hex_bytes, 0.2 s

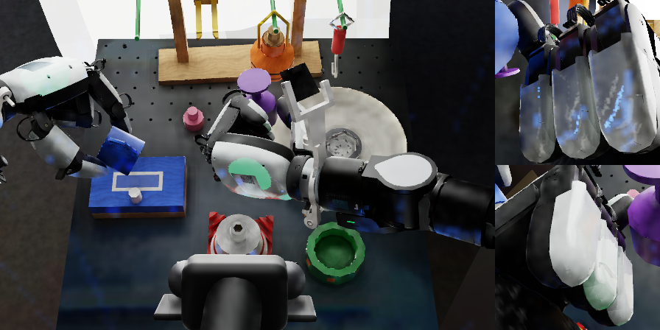R 9 685 457, -1 47 88, 99 -11 7, 43, tips 21 102 77, 25 36 85, 22 75 6, 41 72 -3, 58 70 -12. L -176 705 415, 81 48 -34, 36 3 93, 44, tips 27 -106 79, 29 -39 86, 13 -78 8, 31 -76 -3, 47 -74 -13. Camera 859, -1 87 48, 100 1 0

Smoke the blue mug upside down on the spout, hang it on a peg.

8577D39546F57E2864B288008008008008008008008008008008008008008008007E373F81E87C8F3895AC2800800800800800800800800800800800800800800800
